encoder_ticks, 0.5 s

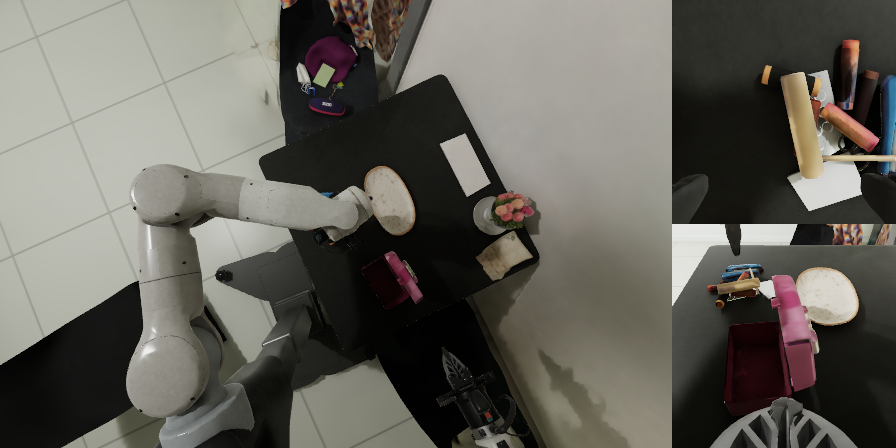R joints -52 -53 65 -80 14 16 84, 455 -98 206, 0 87 -50, 100 0 0, 0. L joints 5 -15 5 -106 14 -48 -75, 364 308 141, -1 -3 -100, -17 99 -3, 81. Camera 316 275 940, 4 6 -100, 91 -42 1
1455,1446,2787,1142,2210,2235,3006,0,2102,1879,2101,838,2210,1504,1199,81

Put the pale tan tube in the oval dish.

1455,1446,2787,1142,2210,2235,3006,0,2089,1918,2097,855,2207,1448,1185,82
